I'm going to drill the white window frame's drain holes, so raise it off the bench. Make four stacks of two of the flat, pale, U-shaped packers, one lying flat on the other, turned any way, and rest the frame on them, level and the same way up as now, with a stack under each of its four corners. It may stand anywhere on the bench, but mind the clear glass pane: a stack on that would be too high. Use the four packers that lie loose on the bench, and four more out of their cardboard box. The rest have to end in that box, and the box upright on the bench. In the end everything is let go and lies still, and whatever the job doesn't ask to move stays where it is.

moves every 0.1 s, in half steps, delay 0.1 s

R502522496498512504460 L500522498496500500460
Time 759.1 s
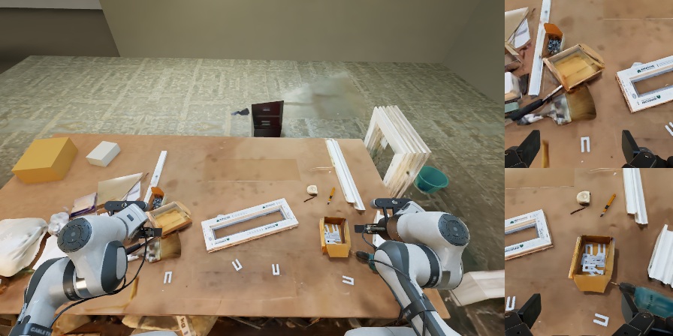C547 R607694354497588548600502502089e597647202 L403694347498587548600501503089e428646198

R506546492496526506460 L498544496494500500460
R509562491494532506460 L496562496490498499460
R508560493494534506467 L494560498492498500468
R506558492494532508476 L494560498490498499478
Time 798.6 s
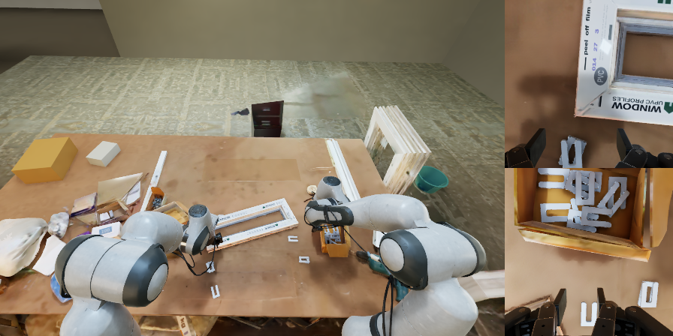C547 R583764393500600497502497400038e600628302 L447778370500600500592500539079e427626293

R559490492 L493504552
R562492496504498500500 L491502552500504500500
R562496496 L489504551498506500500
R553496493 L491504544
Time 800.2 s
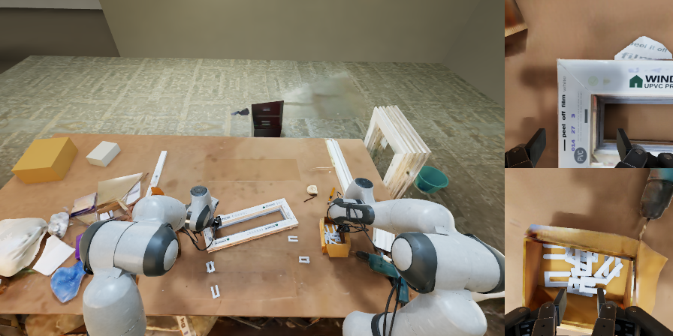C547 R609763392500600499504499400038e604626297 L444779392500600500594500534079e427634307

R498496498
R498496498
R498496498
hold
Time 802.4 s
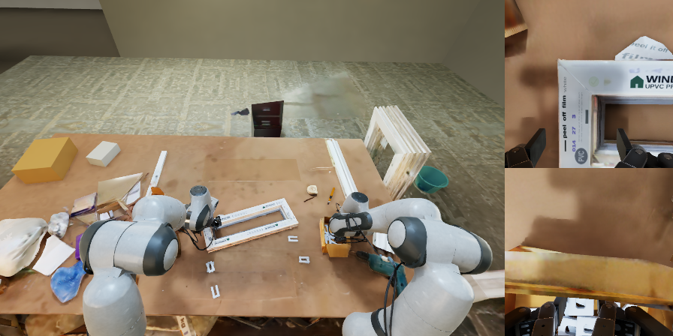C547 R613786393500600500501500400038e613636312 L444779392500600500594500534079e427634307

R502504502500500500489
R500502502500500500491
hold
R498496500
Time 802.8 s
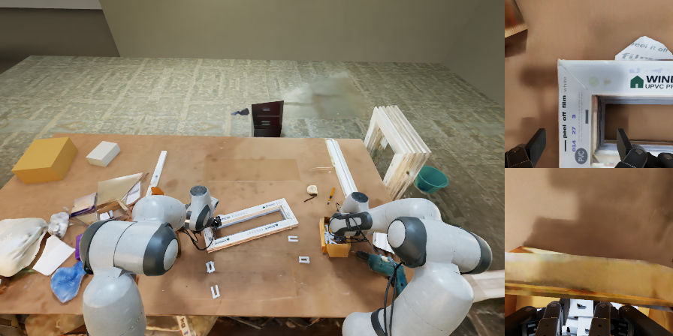C547 R613786393500600500501500400029e612635311 L444779392500600500594500534079e427634307

R498488500
R486464501500500500472
R474442502500500500472
R470422500498500500472
R474418498
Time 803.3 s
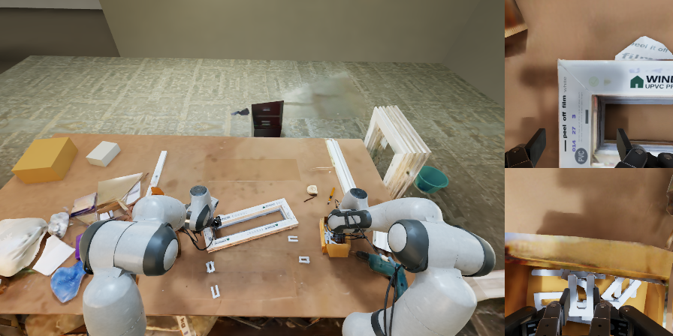C547 R609776394500600500501500400029e609632307 L444779392500600500594500534079e427634307

R488430497
R496446496
R500466496
R500472496
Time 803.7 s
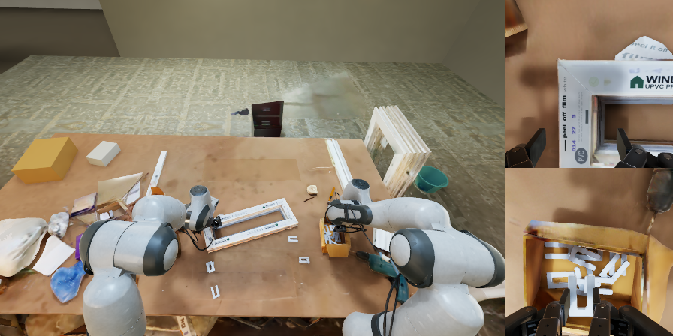C547 R607765394500600500500500400029e605627300 L444779392500600500594500534079e427634307

R498482496
R500492496
hold
hold
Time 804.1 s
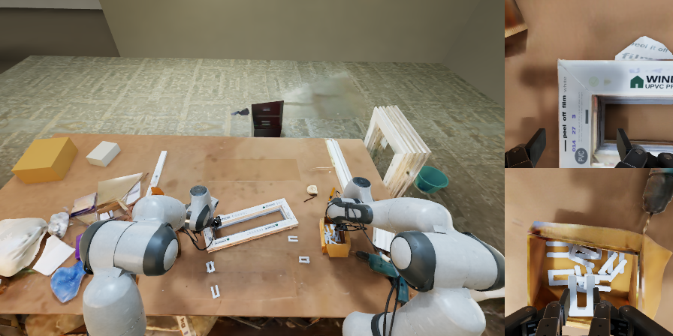C547 R607763394500600500500500400029e604626298 L444779392500600500594500534079e427634307

hold
hold
hold
hold
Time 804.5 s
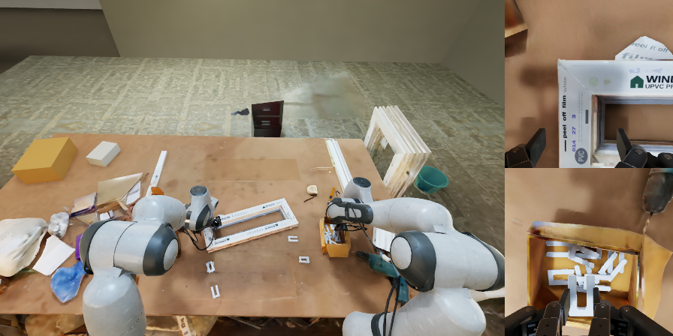C547 R607763394500600500501500400029e604626298 L444779392500600500594500534079e427634307

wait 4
R474500498500490500490
R450500495500480500490
R432500492500476500490
R436500492502474500490
R438506494502474500490
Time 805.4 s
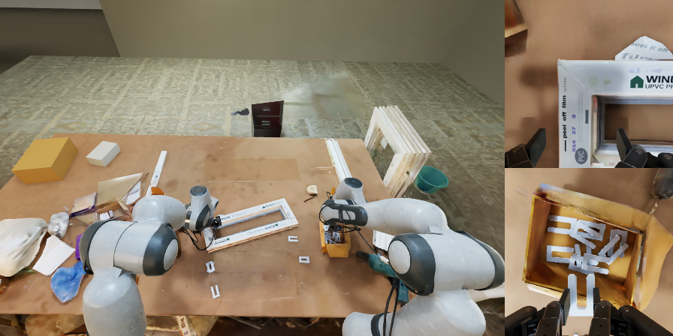C547 R595763392499600500519500402029e602626298 L444779392500600500594500534079e427634307

R438510494500474500490
R438516496500474500490
R438522500500474500490
R440528500500474500490
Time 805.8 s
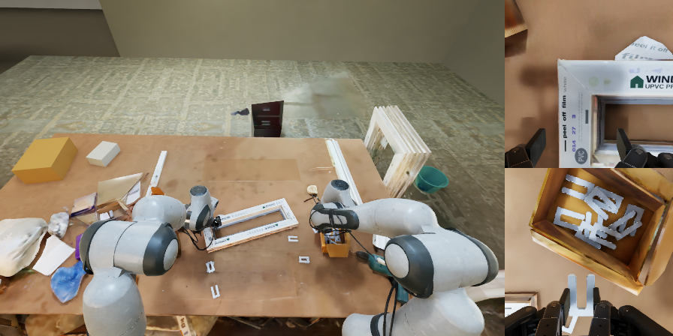C547 R581766390499600500538500408029e599626299 L444779392500600500594500534079e427634307

R442530500500474500490
R444534503502474500490
R446538503502474500490
R448542503500474500490
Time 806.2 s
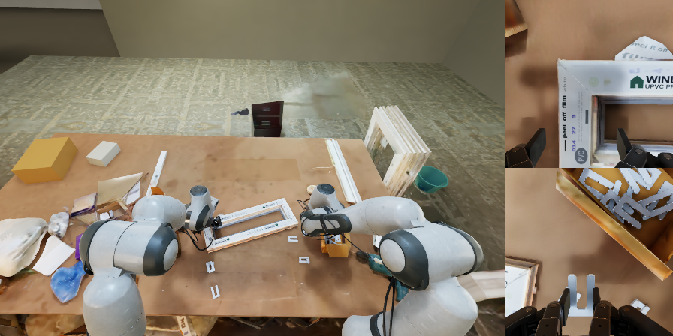C547 R569772390499600500556501417029e599629305 L444779392500600500594500534079e427634307

R452542503500474498490
R472526504500486498490
R480526505500488500490
R482526505500484500490
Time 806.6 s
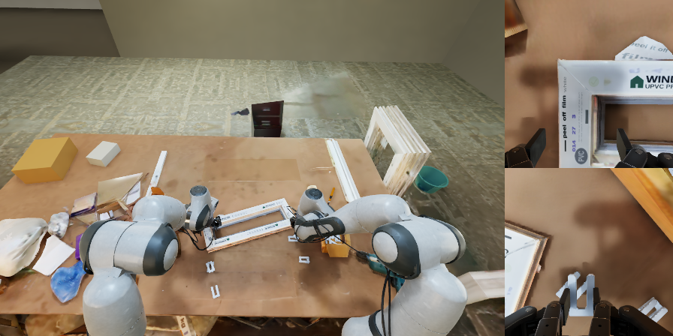C547 R561778389499600500568500426029e598633312 L444779392500600500594500534079e427634307

R474534502500486500490e488520527
R484524503502492500490e485512517
R494516506
R496518504500498500490
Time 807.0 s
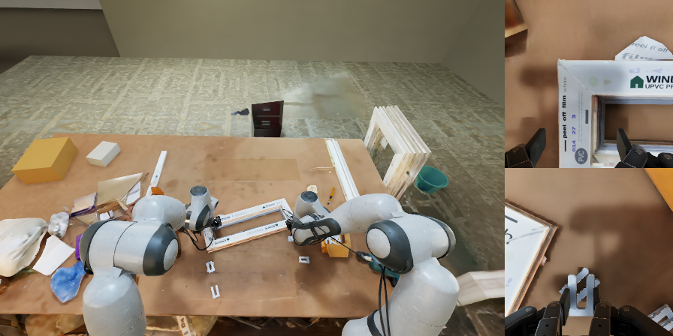C547 R558783389499600500572501431029e597636315 L444779392500600500594500534079e427634307

R494522502
R494518504
R498514504
R500516504
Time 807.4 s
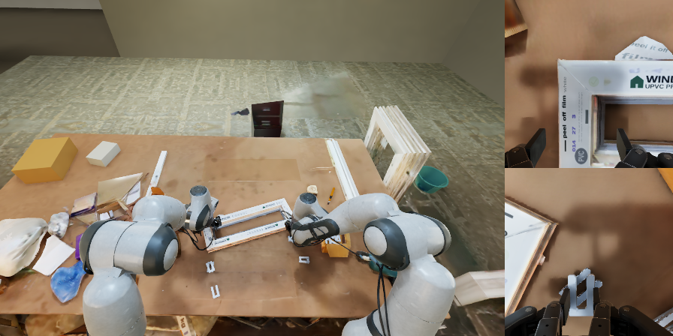C547 R557786389499600500573501432029e597637317 L444779392500600500594500534079e427634307

R500514504
R500510504
R500506504
R500506502500500498514
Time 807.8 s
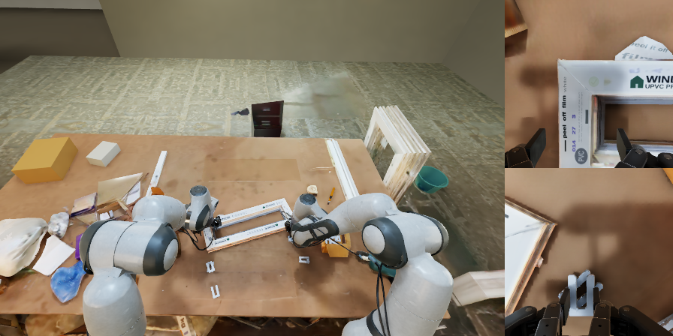C547 R557788389499600500573501432029e597638318 L444779392500600500594500534079e427634307

R500506504500500498510
R500506504500500498510
R500504502
R500504502
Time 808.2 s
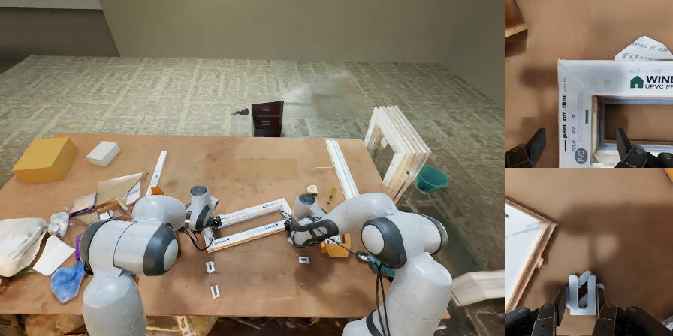C547 R557788389499600500573500432039e596639318 L444779392500600500594500534079e427634307

hold
hold
hold
hold
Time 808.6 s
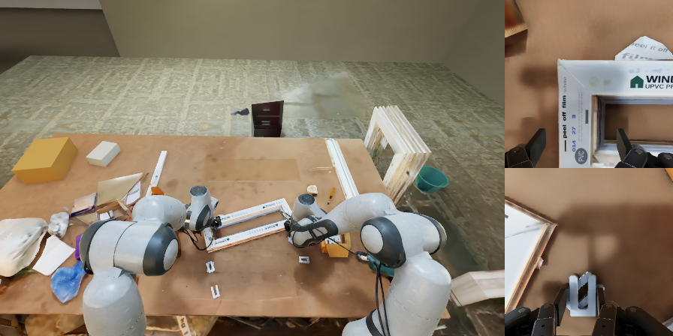C547 R557789390500600500573500432039e596638318 L444779392500600500594500534079e427634307

hold
R500492500
R500482500
R510450499502492502500
R520424497502484504500
R548420495500476504475
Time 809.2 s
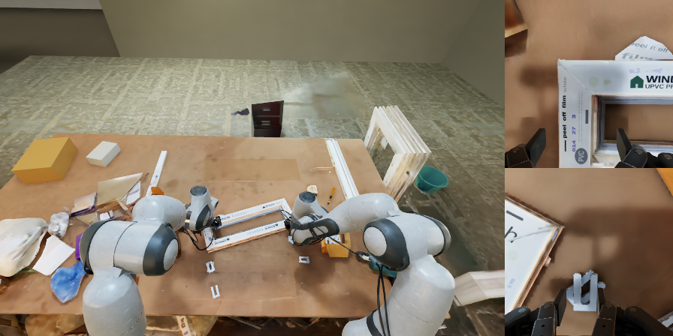C547 R559780391499600501577502436039e597635313 L444779392500600500594500534079e427634307

R562432496500472504475
R562450498500476506478
R557460493500478506487
R549468491500480504500
